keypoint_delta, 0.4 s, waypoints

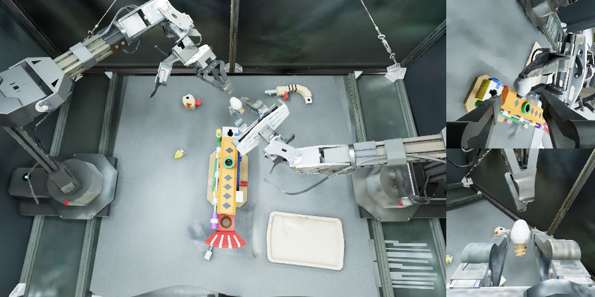R 33 587 313, -53 35 77, 75 -22 62, 25. L 3 559 347, 59 62 -52, 29 -76 -58, 42. Camera 828, 0 95 32, 100 0 0

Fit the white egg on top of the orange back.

R500500500519495516481506484 L498502497502494495499503498
